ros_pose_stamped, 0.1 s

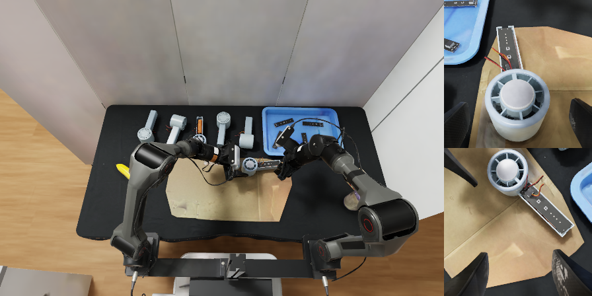R 271 -173 147, 11 33 -94, 81 -58 -11, 52. L 314 -50 63, -2 -84 -55, -100 1 2, 86. Camera -110 30 1013, 46 1 -89, 2 -100 0
right_pose: {position: {x: 0.2707, y: -0.1731, z: 0.1470}, orientation: {x: -0.880, y: -0.440, z: -0.125, w: 0.124}}
right_gripper: {position: 0.0516}
left_pose: {position: {x: 0.3136, y: -0.0498, z: 0.0626}, orientation: {x: 0.624, y: -0.621, z: 0.328, w: 0.344}}
left_gripper: {position: 0.0864}

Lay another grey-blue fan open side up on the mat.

right_pose: {position: {x: 0.2581, y: -0.1762, z: 0.1715}, orientation: {x: -0.919, y: -0.338, z: -0.144, w: 0.144}}
right_gripper: {position: 0.0523}
left_pose: {position: {x: 0.3450, y: -0.0481, z: 0.1029}, orientation: {x: 0.658, y: -0.572, z: 0.368, w: 0.324}}
left_gripper: {position: 0.0869}
